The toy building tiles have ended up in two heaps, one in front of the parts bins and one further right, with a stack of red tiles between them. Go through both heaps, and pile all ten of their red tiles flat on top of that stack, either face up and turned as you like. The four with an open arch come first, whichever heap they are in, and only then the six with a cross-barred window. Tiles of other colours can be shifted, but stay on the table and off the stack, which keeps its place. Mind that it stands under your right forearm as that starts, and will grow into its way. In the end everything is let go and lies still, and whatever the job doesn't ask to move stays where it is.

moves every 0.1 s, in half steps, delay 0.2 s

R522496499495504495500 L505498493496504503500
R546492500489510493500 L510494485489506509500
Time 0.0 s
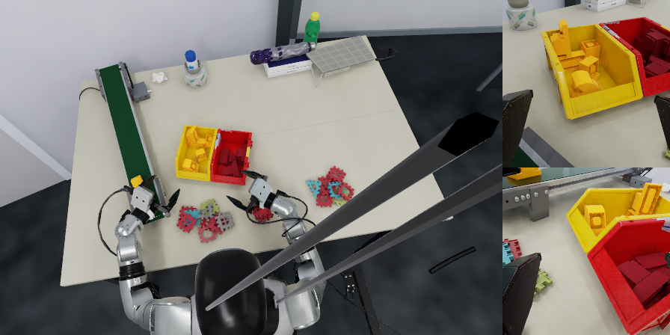C564 R484724347413508548547488587082e539724281 L436721347547517586587507451082e426720263

R593484500477520487500 L520492468478514515500
R625476500470528482500 L530490457469518520500
R651478499465534477500 L537496444461524525500
R658482496463536477500 L544502435456526529500
R664494494459538477500 L542512435454528530500
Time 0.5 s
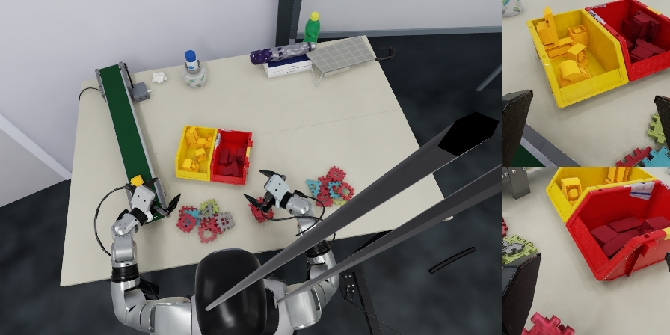C564 R504722348424528558559494581082e548719279 L439719341552536578581510442082e421713263

R668504495457542474500 L540520437452526532500
R670516497453544474500 L532530441452524530500
R670524497453546472500 L527536443452522528500
R656528497457544474500 L520538450459518525500
R642534496461540475500 L517536458463514522500
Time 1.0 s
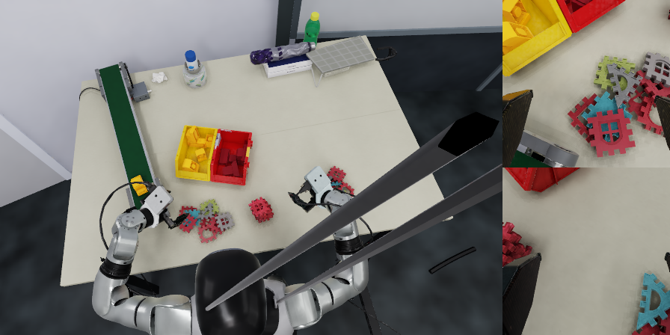C564 R539723346450561561579502562082e560705279 L448720328553569549564506423082e415702267

R605530495470530482500 L510530469474508515500
R581524494478522485500 L503522478480506512500
R547512496489512493500 L498512488489502507500
R530502500497508494500 L494504497
R516494502500506496500 L494500501
